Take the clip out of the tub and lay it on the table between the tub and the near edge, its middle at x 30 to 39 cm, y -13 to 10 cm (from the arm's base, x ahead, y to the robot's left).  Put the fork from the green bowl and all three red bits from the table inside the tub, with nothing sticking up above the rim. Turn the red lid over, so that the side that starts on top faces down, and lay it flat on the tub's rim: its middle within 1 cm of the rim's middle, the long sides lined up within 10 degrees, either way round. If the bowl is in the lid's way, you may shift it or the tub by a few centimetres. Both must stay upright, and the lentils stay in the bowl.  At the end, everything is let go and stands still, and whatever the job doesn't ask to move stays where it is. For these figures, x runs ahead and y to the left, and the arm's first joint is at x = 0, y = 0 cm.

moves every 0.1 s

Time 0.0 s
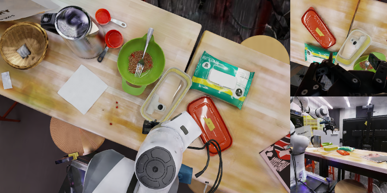C587 R518691237519597514403516516088e458628117

R499509505498491500495
R497518509497482501495
R496533516494469502490
R495544523493459503493
R495551527492452503487
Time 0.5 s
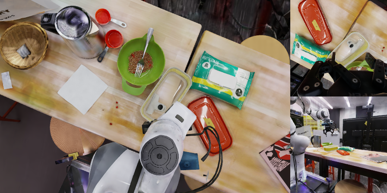C587 R517700240514598512402516485075e462626121

R494554530492449504492
R494554529492448504487
R494553527492449504493
R496547522493453503489
R498542518494457503495
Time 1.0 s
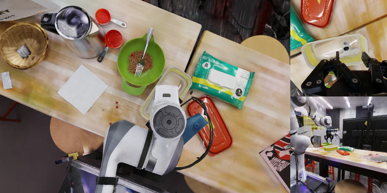C587 R514720247504600504430506429058e470624135

R500533514495464503492
R502527511496469503500
R502519510498477502500
R502514509499482502500
R502507508501489501500
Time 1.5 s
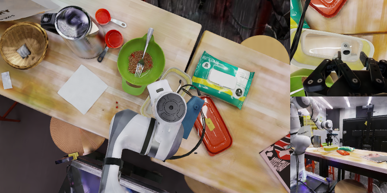C587 R514731249501600498457499410052e473624144

R501502508502494501500
R501498508502497501500
R501497507502498501500
R501497507502498501500
R501498506
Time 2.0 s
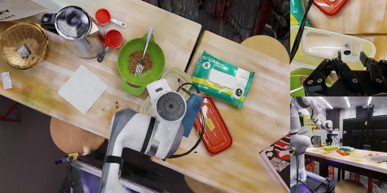C587 R514731249501600498460499409052e473624145

R501498506
R501498506
R501498506
R501498506
R501498506
R501498505
R500499504
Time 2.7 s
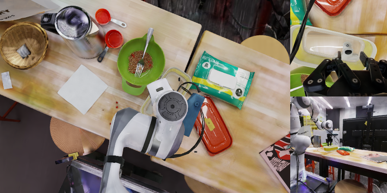C587 R514731250501600499461500408052e473624145

R500500502
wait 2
R499509500500502500500
R498517499500504500500
R498526499500504500500
R498533497500504500500
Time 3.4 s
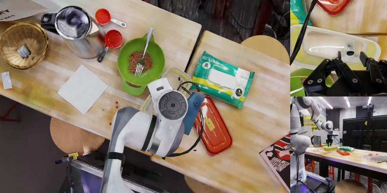C587 R514734251500600500460500408052e474624147

R498533496500503500500
R497529496500503500500
R497522496
R497516496
R497509496
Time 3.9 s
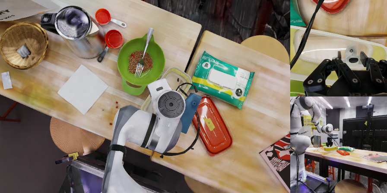C587 R514743251500600499459499409052e474625152

R497505496
R497503496501502500460
R497502495501502500460
R497502495501502500460
R496502495501502500460
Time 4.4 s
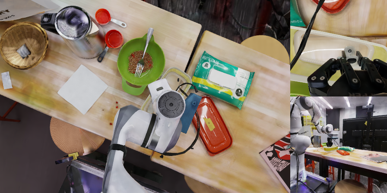C587 R515744251501600499459500409032e474625152

R496502495501502500468
R496502495501502500468
R496502495501502500468
R496502495
R496502495
R496502495
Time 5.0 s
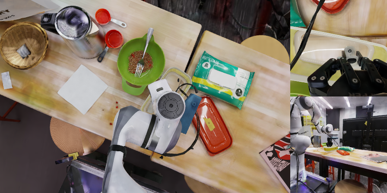C587 R514744251501600501458501409032e474625152

R496503495
R497503495
R497503496
R498503496
R498503496
R498503496
R498503496
R498503496
R498503496
R498487496
R498472496
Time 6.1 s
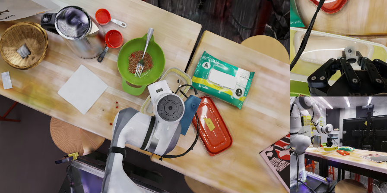C587 R514743251501600502457502410032e474624149

R498446496
R498423496
R488419481
R478427465
R466451444497499498490
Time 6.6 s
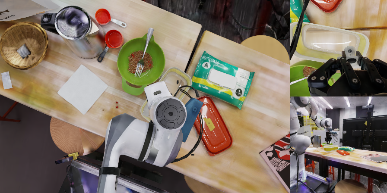C587 R509723247498600502457501410032e472624136

R459471431497499498490
R456490423498499497490
R456501421499500497490
R469521437500500496490
R482537454500500496490
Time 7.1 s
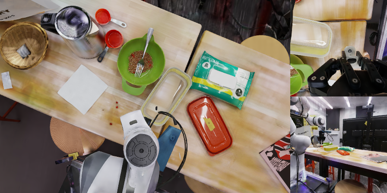C587 R491723224497600500458498409032e468629112

R496546473500500496490
R504548488500500496490
R508541496500500496490
R511534500500500497490
R513523502500501497490
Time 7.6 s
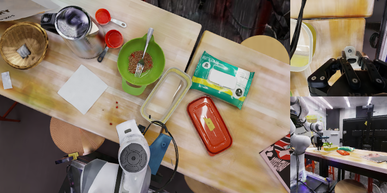C587 R488741219497600500458499409032e467630109

R514516503500501497490
R514507504500500496490
R514500504499500496490
R514498503499500496530
R514498503499500496530
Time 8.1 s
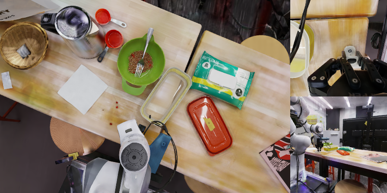C587 R488745219497600501457500410035e468629111

R514498503499500497530
R513497503499500497523
R513496503499500497514
R513495503499500497506
R513495504500500497500
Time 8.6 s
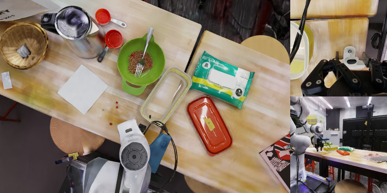C587 R488745219497600501457499410061e468629112

R513495504500500497500
R513495504499500497500
R513495503499500497500
R513495503499500497500
R513495503499500497500
R513495503499500497500
R513495503499500497500
R512495503499500497500
R509496504
R505497503
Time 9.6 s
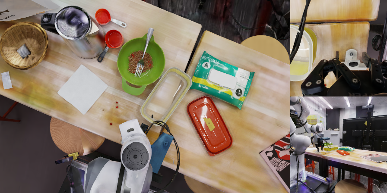C587 R490745219500600501457500410061e467629112

R503497502
R502497502
R502497502
R502497501
R502498501
R502498501
R502498501
R502497501
R502497501
R501498501
R501498500
R501498500
R501481500
R501464500
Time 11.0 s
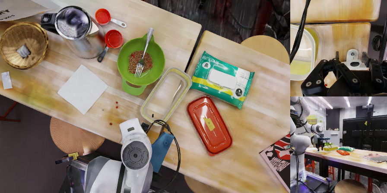C587 R491743220500600500457500410061e467629113

R481457508499504500492
R460456516500507500492
R434472524500510500483
R417488529499512501490
R423510525498511502483
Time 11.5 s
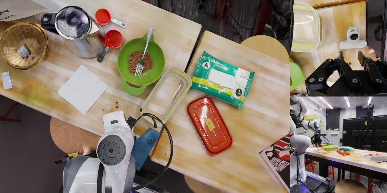C587 R476733228502600502448503415042e466629113

R435526522497510502491
R458536517498507503488
R473539512498505503495
R484532507498503503495
R488525503499501503500
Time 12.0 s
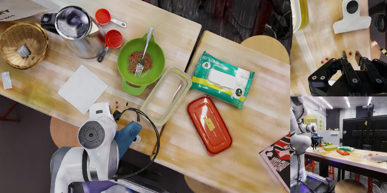C587 R465744233502600500442501418028e466625125

R489515501
R489508499
R490503498
R490501498
R490501498
R490501498
R490501498
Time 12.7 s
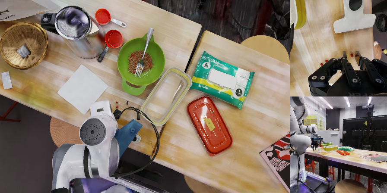C587 R465747234502600499442501419028e466625128

R490501497
R491501497
R494500497
R496500498
R496499498
R496499498
R496499498
R496499498
R496499498
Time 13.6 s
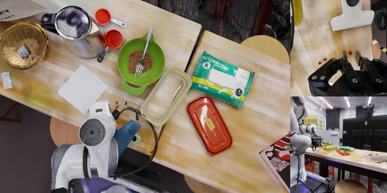C587 R463747233500600500442500419028e466625128

R497499498
R498499498
hold
hold
hold
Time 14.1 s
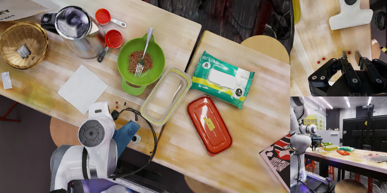C587 R462747233500600500442500419028e466625128

hold
hold
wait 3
R501503501
R502505501
R502507501
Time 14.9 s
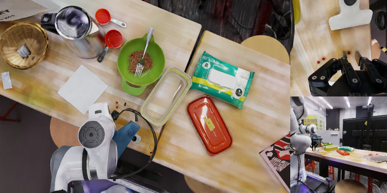C587 R462747233500600500442500419028e466625127

R502507501
R502508502
R502508502
R501508502
R501508503
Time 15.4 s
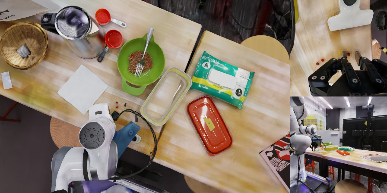C587 R462748232500600501442501419028e466625127

R501508503
R501508503
R501507503499500500472
R501506503499500500472
R501505503499500500475
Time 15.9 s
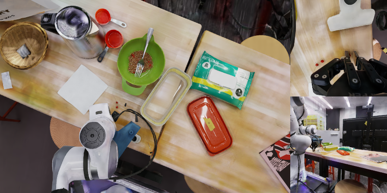C587 R462749233500600501442501419011e466625128

R501505503499500500484
R501505502499500500493
R501505502499500500493
R501505502499500500493
R501505502
R501505502
R501505502
R501505502
R501505502
R501505502
R501505502
R501505502
R501505502
R501505502
R501505502
R501505502
R501490502
R501475502
R507452505
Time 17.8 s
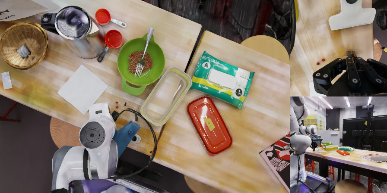C587 R462748234500600501442501419007e466625128

R513430506
R534431515
R555440523
R572458529
R581472533496500498493
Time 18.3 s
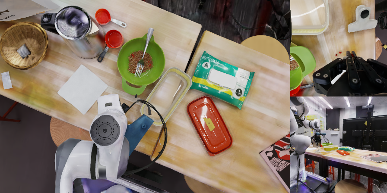C587 R475728242498600504442502419007e467625125

R582480536495500497493
R581483539494500497493
R581486540494500497493
R581487541494499497493
R568508533494499498493
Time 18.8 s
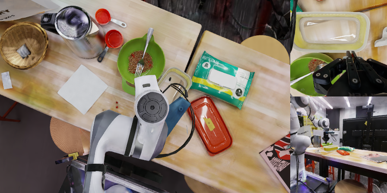C587 R502724256499600505441503419007e471624142

R555528526494499498493
R534543515495499498493
R519549510497500499493
R510543506
R506536503
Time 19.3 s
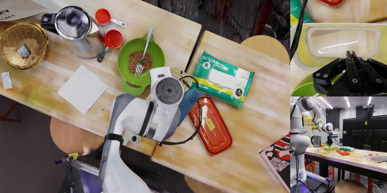C587 R512740261500600500442500419007e474626158

R505525500
R505517499
R504508498
R504501498
R504498498500500500520
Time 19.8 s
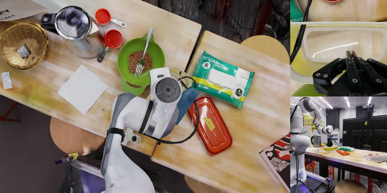C587 R512747261500600500442500419007e474627162

R504497498500500500520
R504497498500500500520
R504497498500500500511
R504497498
R504497498
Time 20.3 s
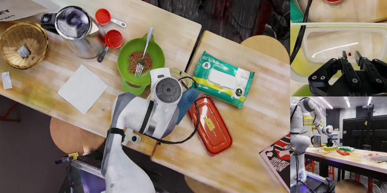C587 R513747261500600500442500419028e474627162

R503497498
R502497499
R500497499
R500497500
R500497500
R500497500
R500497500
R500497500
R500497500
R500497500
R500497500
R499498499
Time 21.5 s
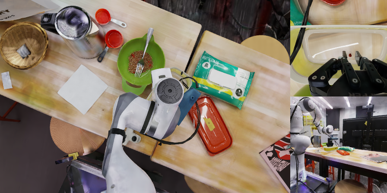C587 R514746261500600500442500419028e474627161

hold
hold
hold
hold
hold
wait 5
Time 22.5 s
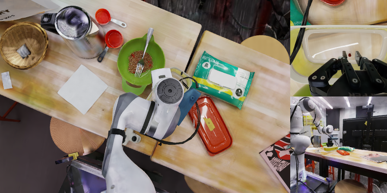C587 R514746261500600500442500419028e474626161

hold
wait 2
R499484500500505500500
R498469500500510500500
R493445499500519499500
R489427499501526499500
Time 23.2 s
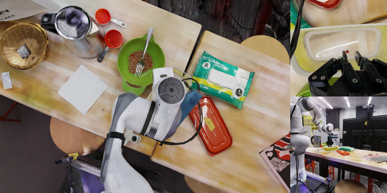C587 R512738260499600499434498425028e474626157

R468434494501531498500
R448448488500534498500
R431474482500534498500
R422495479499532498500
R419509475499531498500
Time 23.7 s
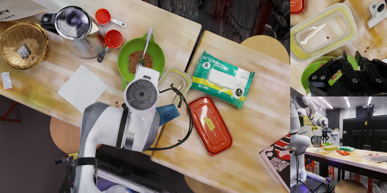C587 R491721257499600499410499456028e469624143

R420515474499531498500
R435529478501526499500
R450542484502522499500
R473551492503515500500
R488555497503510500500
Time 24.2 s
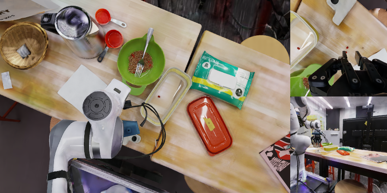C587 R470732249501600497402500479028e466624138

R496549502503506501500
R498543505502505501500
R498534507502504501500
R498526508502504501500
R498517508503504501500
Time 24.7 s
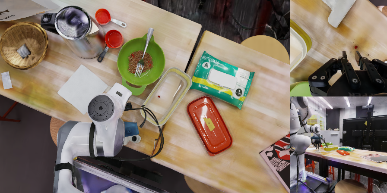C587 R469745248501600497402500481028e466624143

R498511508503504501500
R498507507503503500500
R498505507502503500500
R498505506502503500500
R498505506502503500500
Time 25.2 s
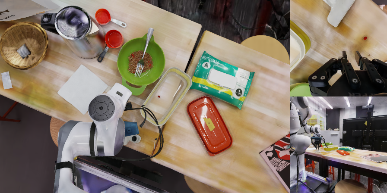C587 R469746248501600498402500481028e466624144

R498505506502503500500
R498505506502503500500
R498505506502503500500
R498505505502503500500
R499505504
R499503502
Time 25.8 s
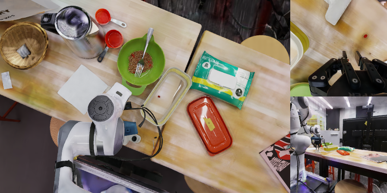C587 R469747250501600499401501483028e466624145

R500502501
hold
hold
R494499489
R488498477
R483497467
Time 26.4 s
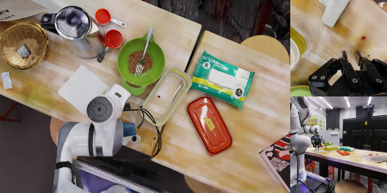C587 R467748247501600498401500484028e466624143

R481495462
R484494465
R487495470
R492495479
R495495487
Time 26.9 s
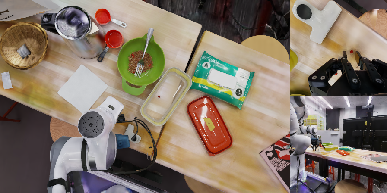C587 R462748238501600498401501484028e464624134

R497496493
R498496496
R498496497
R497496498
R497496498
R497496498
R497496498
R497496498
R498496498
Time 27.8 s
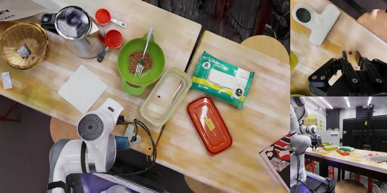C587 R462748237501600499401501484028e464624132

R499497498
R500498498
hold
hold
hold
